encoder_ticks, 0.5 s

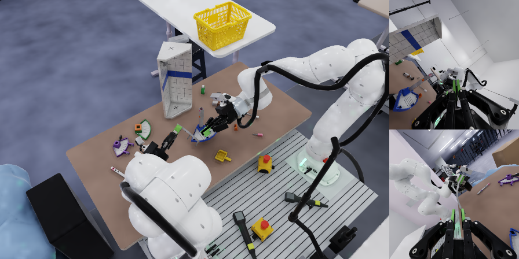R joints 11 -11 32 -146 117 118 -103, 299 92 218, -4 99 -13, 84 -3 -55, 20. L joints -13 -14 22 -168 -103 77 88, 354 193 267, 23 -89 40, -45 27 85, 5. Camera -274 578 1171, 50 -38 -78, -60 -80 0
2172,1927,2412,385,3378,3396,882,20,1902,1889,2303,141,878,2921,3052,5

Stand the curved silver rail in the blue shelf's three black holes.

2166,1986,2420,429,3367,3415,862,20,1899,1952,2309,155,890,2886,3092,0
